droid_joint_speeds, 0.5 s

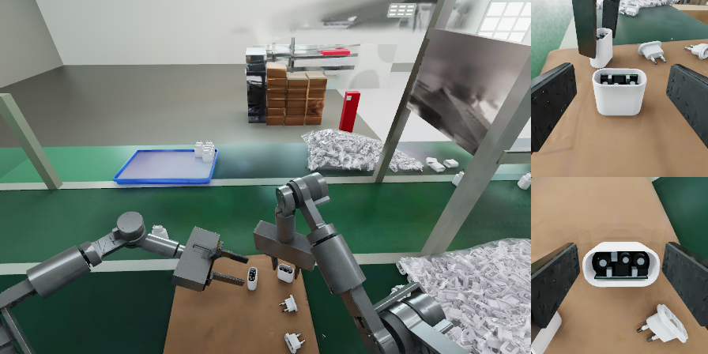R joints 149 -111 -106 -58 -4 114 51, 512 -61 45, 13 -6 -99, -43 -90 0, 61. L joints -121 -72 140 -80 -101 56 77, 494 70 66, -9 -93 -34, -100 10 0, 65. Torso joints 171. Base. Camera 57 1 710, 81 0 -58, 0 -100 0

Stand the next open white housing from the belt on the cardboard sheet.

[0.04, 0.00, 0.01, -0.02, 0.00, 0.06, 0.00, 0.37, 0.00, 0.00, 0.00, 0.00, 0.00, 0.00, 0.00, 0.31, 0.000, 0.000, 0.000, 0.000]
